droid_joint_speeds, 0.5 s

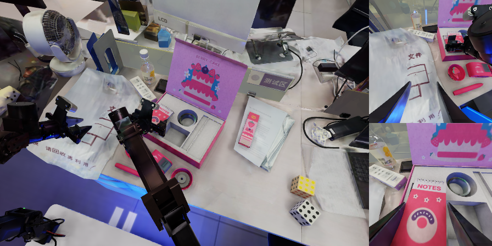R joints 49 151 137 -37 49 43, 496 85 90, 83 -18 -53, -20 -98 2, 78. L joints 10 67 47 -21 23 20, 346 294 170, 72 -26 -64, -34 -94 0, 47. Camera 119 -162 756, 50 16 -85, 31 -95 0

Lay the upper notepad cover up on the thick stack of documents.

[-0.15, -0.60, -1.00, 0.54, -0.10, -0.16, 0.30, 0.00, 0.00, 0.00, 0.00, 0.00, 0.00, 0.46]
